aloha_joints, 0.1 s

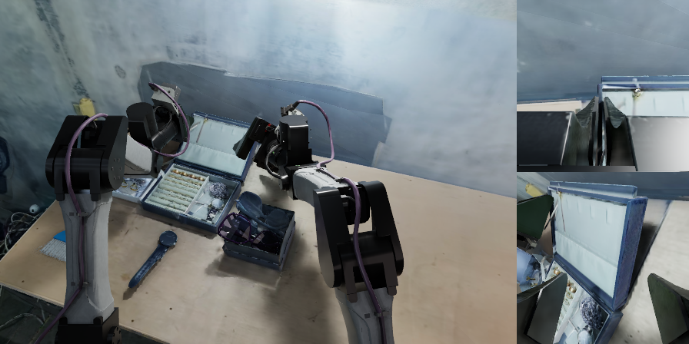R joints 30 140 103 17 -17 34, 537 163 94, 63 70 -33, 43 -67 -61, 87. L joints 19 133 75 55 23 -1, 596 369 100, 100 -7 -5, -7 -100 3, 5. Camera -85 -79 717, 65 24 -72, 34 -94 0
[0.339, 2.321, 1.310, 0.961, 0.408, -0.011, 0.06, 0.527, 2.451, 1.806, 0.293, -0.290, 0.599, 1.00]

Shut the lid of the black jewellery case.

[0.342, 2.306, 1.307, 0.995, 0.403, -0.009, 0.02, 0.527, 2.451, 1.806, 0.293, -0.290, 0.599, 1.00]
